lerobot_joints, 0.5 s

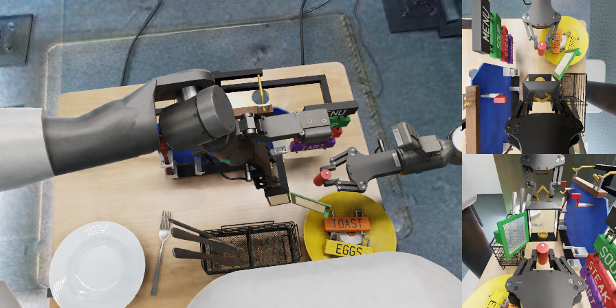R joints 14 64 -42 -85 51 -23 72, 301 -178 185, -2 98 -22, 100 2 -1, 21. L joints -101 30 104 -113 -85 51 -13, 305 -59 258, -1 -44 -90, -100 0 1, 32. Camera 96 43 912, 36 -5 -93, -13 -99 0
{"right_j1.pos": 14.0, "right_j2.pos": 64.2, "right_j3.pos": -42.0, "right_j4.pos": -85.0, "right_j5.pos": 50.7, "right_j6.pos": -22.9, "right_j7.pos": 72.2, "right_grip.pos": 29, "left_j1.pos": -101.0, "left_j2.pos": 29.8, "left_j3.pos": 103.8, "left_j4.pos": -113.2, "left_j5.pos": -84.8, "left_j6.pos": 50.9, "left_j7.pos": -13.3, "left_grip.pos": 44}

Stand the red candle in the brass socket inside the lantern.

{"right_j1.pos": 15.9, "right_j2.pos": 68.2, "right_j3.pos": -45.8, "right_j4.pos": -85.6, "right_j5.pos": 54.4, "right_j6.pos": -25.6, "right_j7.pos": 71.5, "right_grip.pos": 21, "left_j1.pos": -101.3, "left_j2.pos": 21.9, "left_j3.pos": 104.7, "left_j4.pos": -109.7, "left_j5.pos": -90.3, "left_j6.pos": 50.3, "left_j7.pos": -7.6, "left_grip.pos": 0}
